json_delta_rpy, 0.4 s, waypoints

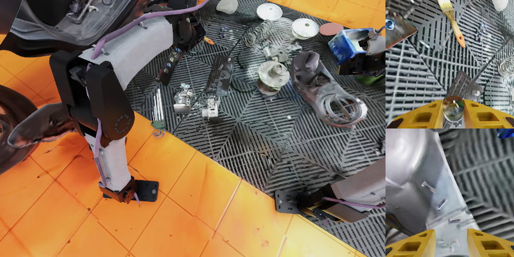R 496 -497 98, 41 -4 -91, -2 -100 3, 27. L 561 107 169, 69 -18 -70, 33 -79 52, 17. Camera 75 68 565, 30 5 -95, 7 -100 -3

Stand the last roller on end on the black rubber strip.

{"right": {"position": {"x": -7.7, "y": 39.7, "z": 41.1}, "rotation": {"roll": 0.1, "pitch": -0.9, "yaw": -0.6}}, "left": {"position": {"x": -13.7, "y": 48.8, "z": 36.3}, "rotation": {"roll": 11.3, "pitch": -13.1, "yaw": -6.8}, "grip": 0.00}}
